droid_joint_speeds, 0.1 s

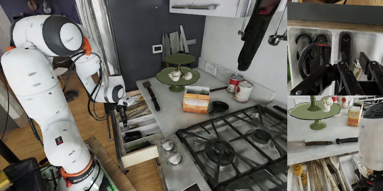R joints -6 3 32 -157 -11 153 57, 322 153 -83, -10 -11 -99, 37 92 -14, 29. Camera 28 -482 592, 50 66 -56, 75 -65 -10

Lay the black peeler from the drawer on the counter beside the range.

[-0.02, 0.28, -0.09, 0.04, -0.44, 0.17, 0.33, 0.67]
